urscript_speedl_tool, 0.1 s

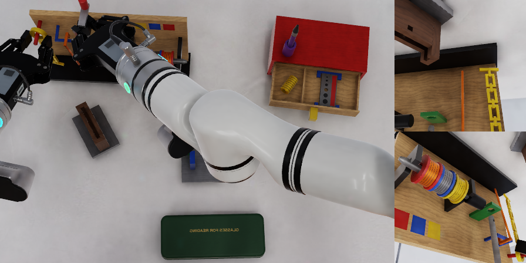R -153 721 342, -56 54 63, -75 -1 -66, 16. L -238 777 347, 23 46 86, -97 1 26, 25. Camera 916, 0 96 26, 100 0 0

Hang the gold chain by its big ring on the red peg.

speedl(in_tool([0.019, 0.002, 0.016, 0.00, 0.00, 0.00]), a=5) # right
rq_move(219) # right
speedl(in_tool([0.008, -0.001, 0.005, 0.00, 0.08, -0.03]), a=5) # left
rq_move(107) # left
